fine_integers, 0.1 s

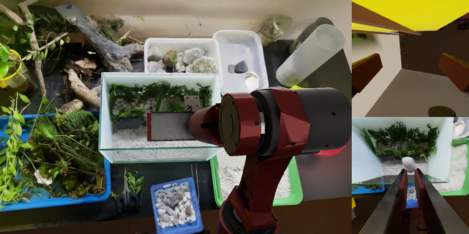R 555 -134 292, 27 1 -96, -3 -100 -2, 10. L 342 497 392, 29 0 -96, -96 -1 -29, 92. Camera 418 -54 780, 31 -12 -94, -8 -99 10
55499,-13418,29235,-30974,567,-4279,1022,34201,49701,39208,-20723,20576,-3010,9159

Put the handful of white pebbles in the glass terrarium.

55463,-13440,29005,-31006,599,-4253,353,34201,49700,39208,-20733,20541,-3003,9159
